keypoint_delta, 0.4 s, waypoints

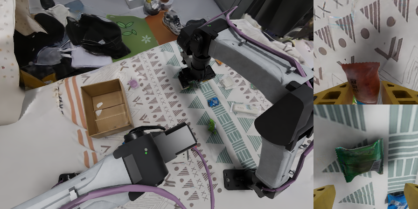R 166 499 249, 15 99 -5, 94 -13 31, 74. L 1 461 -17, 9 100 3, 2 3 -100, 29. Camera 551, 1 96 29, 100 -1 0

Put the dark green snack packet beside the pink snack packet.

R518540508465488498451519511 L500500500500500504500500495
